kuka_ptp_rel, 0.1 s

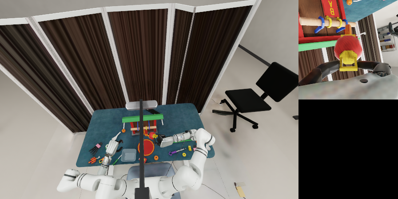R joints 56 -64 -2 -71 -138 103 -52, 312 -74 373, 66 67 -32, -65 74 20, 30, tips 2 102 111, -9 126 137, -14 82 80, -29 82 69, -48 84 66. L joints -17 -71 4 -107 101 94 23, 314 221 267, 35 -65 -67, 78 -19 59, 30, tips -4 96 113, 14 121 137, 14 82 76, 29 81 63, 47 85 58. Camera -106 -20 1255, 69 -2 -73, -7 -100 -4

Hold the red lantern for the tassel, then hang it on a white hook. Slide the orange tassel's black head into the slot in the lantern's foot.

R: PTP_REL {A1 0.37, A2 1.14, A3 -0.99, A4 -0.91, A5 1.38, A6 -1.64, A7 3.02}
R: GRIP(0.0)
L: PTP_REL {A1 0.06, A2 -0.02, A3 0.00, A4 0.00, A5 0.00, A6 0.00, A7 0.05}
L: GRIP(36.6)
